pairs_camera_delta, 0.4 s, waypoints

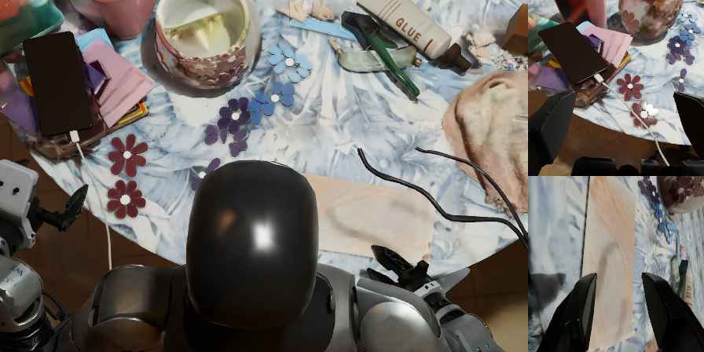R 159 122 960, -53 -47 70, 8 -85 -52, 36. L -276 3 887, 31 -60 74, 92 39 -8, 82. Camera 1053, 0 -23 -97

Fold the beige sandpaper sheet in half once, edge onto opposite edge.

R: position x=+7 y=-4 z=-13 rotation rx=+0.0 ry=-0.7 rz=+1.2 grip=+1 | L: position x=+0 y=+0 z=+0
